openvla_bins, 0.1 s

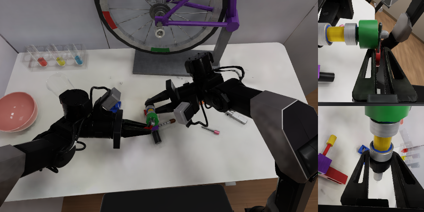R -22 3 583, -93 31 22, -38 -79 -49, 26. L -34 61 524, 99 6 15, 10 49 -87, 13. Camera 696, 0 -42 -91

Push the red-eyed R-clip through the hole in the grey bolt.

128 128 128 128 128 128 0 124 126 126 127 129 128 32
